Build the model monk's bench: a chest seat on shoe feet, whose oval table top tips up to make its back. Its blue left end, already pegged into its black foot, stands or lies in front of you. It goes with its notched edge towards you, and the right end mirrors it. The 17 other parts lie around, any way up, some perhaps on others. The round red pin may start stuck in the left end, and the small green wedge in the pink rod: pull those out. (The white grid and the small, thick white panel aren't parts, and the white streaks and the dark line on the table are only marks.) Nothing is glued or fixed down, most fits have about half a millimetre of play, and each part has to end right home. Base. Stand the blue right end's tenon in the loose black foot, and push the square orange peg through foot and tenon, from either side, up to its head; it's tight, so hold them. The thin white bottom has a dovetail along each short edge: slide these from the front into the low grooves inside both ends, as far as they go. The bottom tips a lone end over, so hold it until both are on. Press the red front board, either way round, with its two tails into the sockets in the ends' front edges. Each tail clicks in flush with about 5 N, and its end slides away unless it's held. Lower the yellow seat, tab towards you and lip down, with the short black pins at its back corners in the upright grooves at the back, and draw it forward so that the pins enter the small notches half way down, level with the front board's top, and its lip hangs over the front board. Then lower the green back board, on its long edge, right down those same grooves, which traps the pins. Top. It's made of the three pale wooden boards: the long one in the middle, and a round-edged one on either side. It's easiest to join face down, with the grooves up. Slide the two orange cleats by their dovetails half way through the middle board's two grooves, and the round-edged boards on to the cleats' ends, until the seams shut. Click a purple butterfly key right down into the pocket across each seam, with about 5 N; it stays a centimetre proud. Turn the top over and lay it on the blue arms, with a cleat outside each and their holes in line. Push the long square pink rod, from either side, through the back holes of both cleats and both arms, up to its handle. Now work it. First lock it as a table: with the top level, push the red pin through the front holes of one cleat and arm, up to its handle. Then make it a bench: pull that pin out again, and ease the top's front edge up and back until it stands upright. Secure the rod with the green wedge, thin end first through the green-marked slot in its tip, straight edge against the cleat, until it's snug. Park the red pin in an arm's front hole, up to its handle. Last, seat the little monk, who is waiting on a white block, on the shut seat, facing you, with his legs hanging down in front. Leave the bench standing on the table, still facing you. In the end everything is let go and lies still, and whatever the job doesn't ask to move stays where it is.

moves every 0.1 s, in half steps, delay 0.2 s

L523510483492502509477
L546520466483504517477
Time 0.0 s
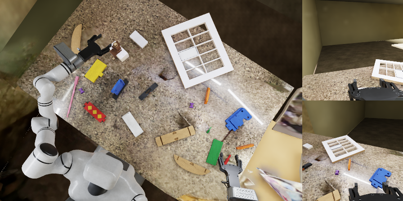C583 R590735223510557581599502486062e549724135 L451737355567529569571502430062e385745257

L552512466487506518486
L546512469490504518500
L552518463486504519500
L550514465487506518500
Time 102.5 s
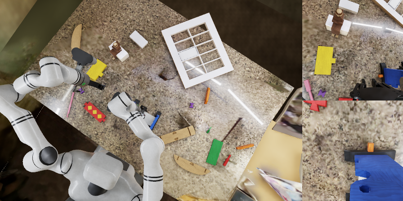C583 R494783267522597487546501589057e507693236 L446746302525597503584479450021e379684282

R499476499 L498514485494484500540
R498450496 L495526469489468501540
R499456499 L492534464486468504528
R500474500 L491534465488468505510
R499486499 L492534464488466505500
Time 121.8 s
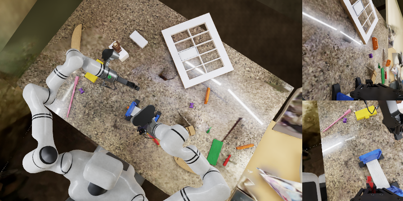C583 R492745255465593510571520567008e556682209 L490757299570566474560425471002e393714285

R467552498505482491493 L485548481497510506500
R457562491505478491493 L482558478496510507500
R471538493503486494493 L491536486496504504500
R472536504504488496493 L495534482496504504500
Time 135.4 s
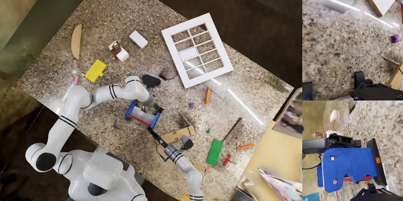C583 R502781249437550560536587465003e552731147 L516780273533591475582459461003e437709280

R503500508
R503498508 L498500496
R503498508 L500500494
R505498510 L498500493
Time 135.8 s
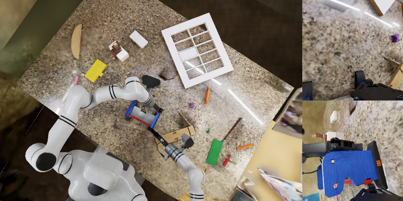C583 R503781251437550560536587465003e553731148 L516781272533591476582459461003e436709281

R508498512 L497500489
R508498512 L494500486
R509498514 L493500483
R511498515 L493500481
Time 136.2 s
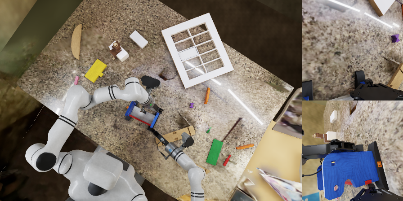C583 R503781252437550559536587465002e553732150 L516781272534591477582459461003e435710281

R512498516 L493500478
R515498519 L492500476
R500500500500500500500 L500500500500500500500
hold
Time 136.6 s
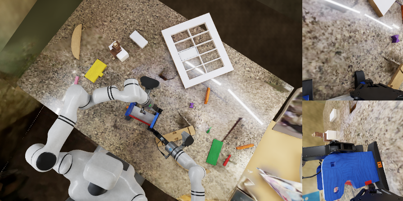C583 R503781252435550558536587465002e554732151 L515781272535591478583459461003e434710281

hold
L501498496
L501498496
L498500496
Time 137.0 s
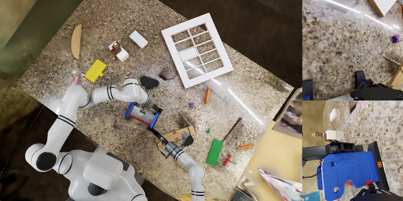C583 R503781252436550558536587465002e554732151 L515781272535591478583459461003e434710281

L498500496
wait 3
R512490481501502499500 L496480513
R522480461503506497500 L494460527496502502500
R517486466 L494450551497488506500
R503496481 L494454564500472508500
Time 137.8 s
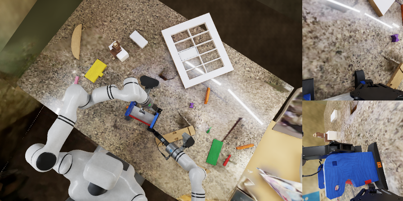C583 R504780250437550559536587466002e553731149 L514778273534591476582459460003e434709282

R498496493 L496462555503474505500
R495498493 L489470557502476504500
R495498493 L478474566499472507500
R495498493 L481478558500474506500
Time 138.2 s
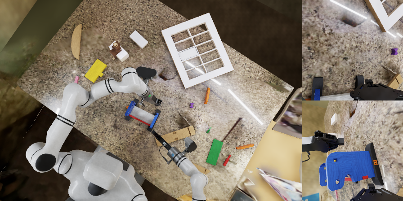C583 R507778247439550561536586465002e552729144 L513771283533592480589463474003e436702282

R497498495500500500505 L472484550502476507500
R495498493 L458490553500474508500
R497498495 L459494552500476508500
R498498496 L452500548499474507500
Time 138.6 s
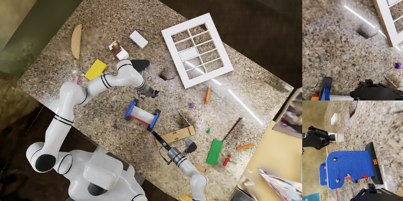C583 R506778247439550561536586465002e552728143 L507767293531594485594468492003e434698284

R498498496 L444502544498472509500
R496498496 L443504543499476507500
R494498495 L444504539499476507500
R495498493 L437508538498474509500
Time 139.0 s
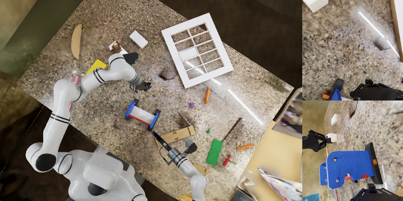C583 R507778246439550561537586465003e552728143 L498767301528595489596473510003e429697286

R497500495 L437508538499476510500
R496500496 L435510536499476510500
R494500497 L434510535499474507500
R494500497 L432512534499474507500
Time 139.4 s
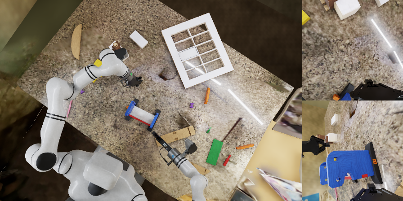C583 R507778246439550561537586465003e552728142 L486769308524597491594479527003e422697288

R494500497 L431512532498476509500
R493502499 L429512531498476509500
R493502499 L431512529498474509500
R496500502 L428514530500474508500
